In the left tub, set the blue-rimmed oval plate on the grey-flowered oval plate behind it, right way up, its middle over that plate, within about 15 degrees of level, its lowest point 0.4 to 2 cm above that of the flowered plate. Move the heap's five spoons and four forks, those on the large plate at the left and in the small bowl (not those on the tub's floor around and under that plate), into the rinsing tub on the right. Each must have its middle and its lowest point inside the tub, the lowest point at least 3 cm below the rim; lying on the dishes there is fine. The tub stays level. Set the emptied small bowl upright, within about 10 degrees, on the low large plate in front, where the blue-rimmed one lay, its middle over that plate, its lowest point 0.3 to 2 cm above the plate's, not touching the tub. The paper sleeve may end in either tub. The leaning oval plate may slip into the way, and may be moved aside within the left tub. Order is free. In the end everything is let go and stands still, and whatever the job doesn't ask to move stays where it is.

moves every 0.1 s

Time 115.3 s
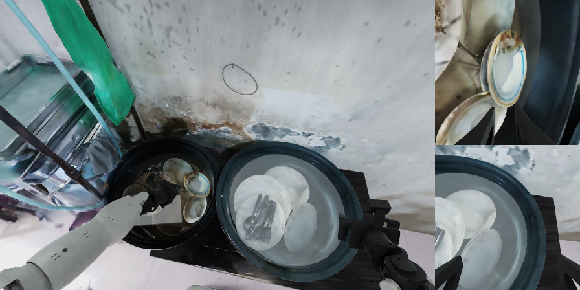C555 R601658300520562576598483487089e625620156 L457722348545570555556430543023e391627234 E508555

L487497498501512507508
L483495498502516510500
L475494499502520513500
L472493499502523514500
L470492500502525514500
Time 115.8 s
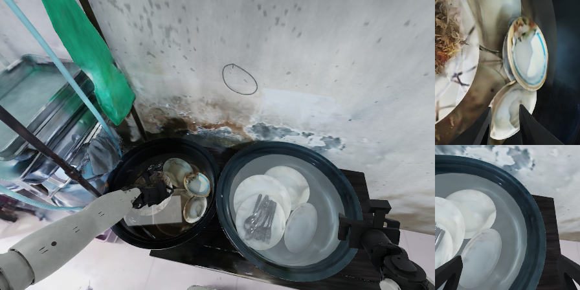C555 R601658300520562576598483487089e625620156 L448722344547579540580443519027e384619240 E508555

L470493500502524514500
L470494499502524515500
L472494498502524515500
L472494498502524514500e491483511
L471494499502524514500e491483511
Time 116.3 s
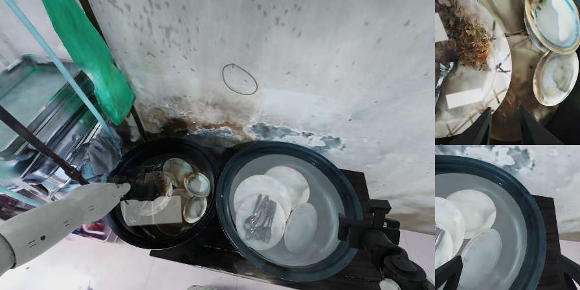C555 R601658300520562576598483487089e625620156 L434721340539589523591466478027e377610247 E508555

L472496497502524514500
L472495498502524514500
L472495500502523514500
L473496501502523515500
L476500500502524515500
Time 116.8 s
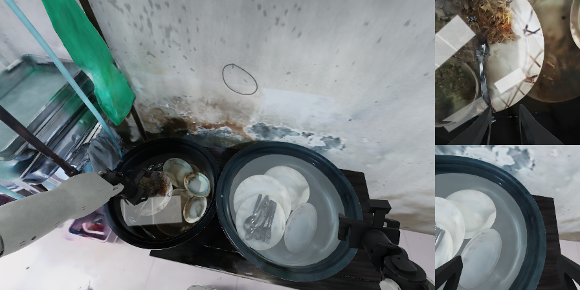C555 R601658300520562576598483487089e625620156 L421722337521597511578490439027e374602252 E508555

L479503500501524514500
L482506501501523513500
L483507503502522512500
L487508503502520511500
L490510502501519511500
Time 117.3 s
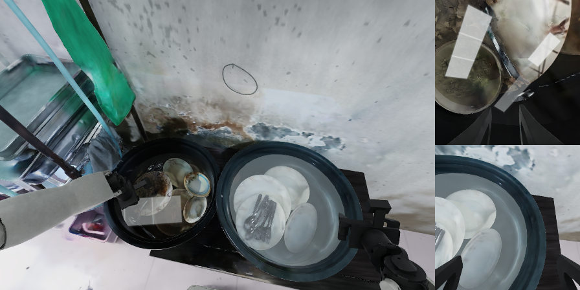C555 R601658300520562576598483487089e625620156 L409727335500600508549507413027e375600257 E508555

L495511501501517509500
L499511502501515507500
L499509501501513506500
L499509502501511506500
L500507501500508504500
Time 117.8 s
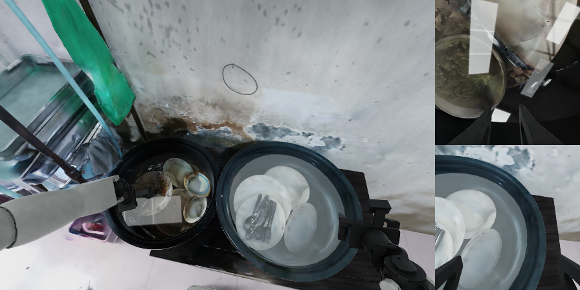C555 R601658300520562576598483487089e625620156 L405732334489599511526513404027e377601260 E508555

L502506501500507503500
L503503502500505502500
L502502501500504501500
L503501501
L503500501
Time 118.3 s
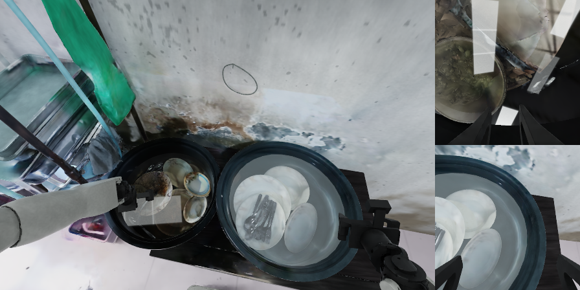C555 R601658300520562576598483487089e625620156 L405733334487599512520514403027e378602261 E508555

L503500500
L503500500
L504500500
L503500500
L502499501
hold
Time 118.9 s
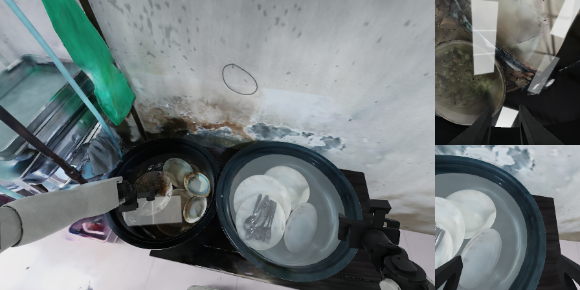C555 R601658300520562576598483487089e625620156 L406734334488599511519514403027e378602261 E508555

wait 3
L500503500499501502500
L500506501499502504500
L501510503498504506500
L502513504498505507500
L503514505499504504500
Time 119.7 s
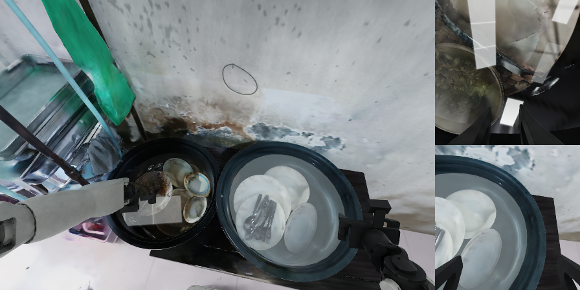C555 R601658300520562576598483487089e625620156 L405739335480597510512512401027e382605264 E508555

L503514505
L499513503
L496512501
L498508499
L499507498
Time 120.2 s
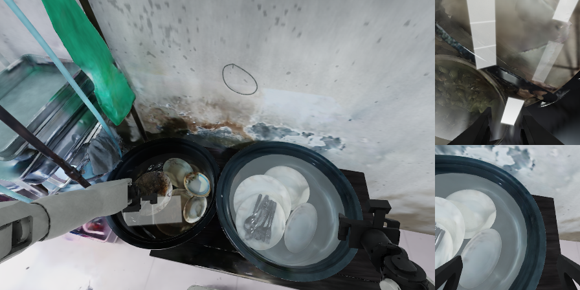C555 R601658300520562576598483487089e625620156 L404744336479597509512512401027e386609266 E508555

L500504498
hold
hold
hold
L500500499500500500473
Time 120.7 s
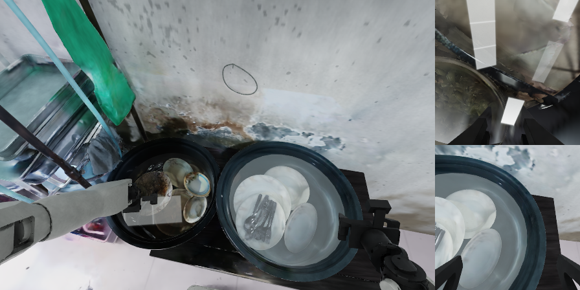C555 R601658300520562576598483487089e625620156 L404744336479597509512512401020e387609266 E508555

L500500499500500500473
L500499499500500500487
L500500499500500500490
L500500499500500500490
L500500498499500500491
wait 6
L500496500
L500493500
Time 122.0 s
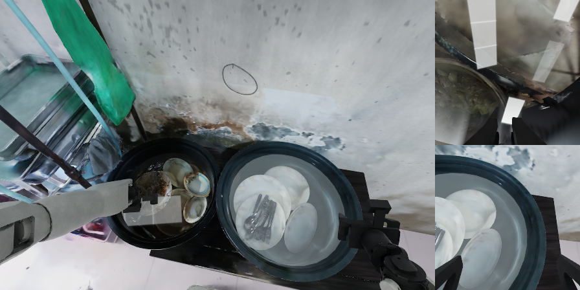C555 R601658300520562576598483487089e625620156 L404744337479597510511512401011e386609266 E508555

L499485500
L499479500
L496473501500499500492
L494469502500499501494
L494466503500499501495
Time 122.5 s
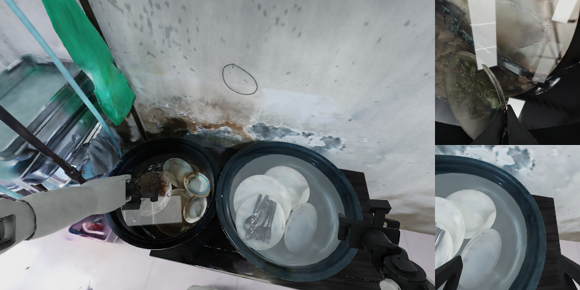C555 R601658300520562576598483487089e625620156 L407735336480598509511511401004e382604265 E508555

L496465505
L498471507
L498477506
L497487503
L496493502
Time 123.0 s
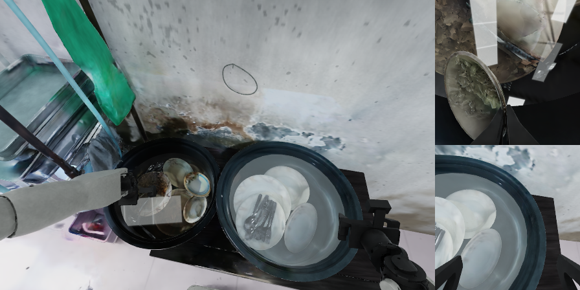C555 R601658300520562576598483487089e625620156 L407724337480598509511511401004e377597264 E508555

L496497502
L496497502
L497497502
L498498501
hold
hold
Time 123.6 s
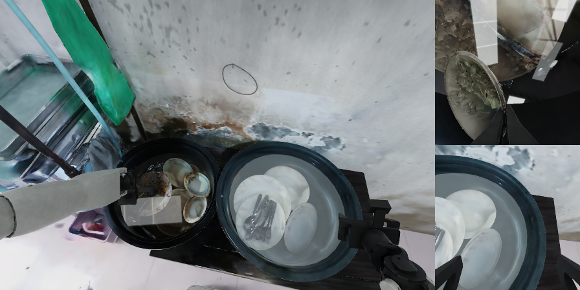C555 R601658300520562576598483487089e625620156 L406724337480598509511512401004e376597264 E508555

hold
L504496499500498499497
L508493498501495499497
L517487497503489497497
L526484495504485496497
L535487488503481494497
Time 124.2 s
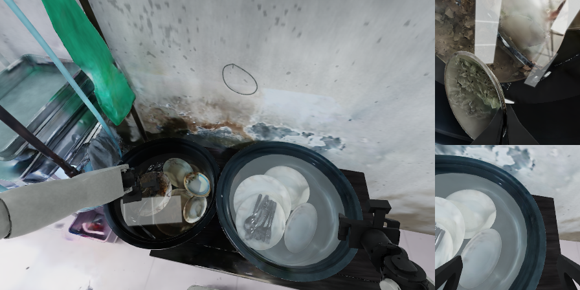C555 R601658300520562576598483487089e625620156 L413718338481598511530516406004e375597262 E508555

L541491484504479493497
L545499481504478493497
L547507477503479494497
L553508477502479493497
L557501487505476493497e513512508
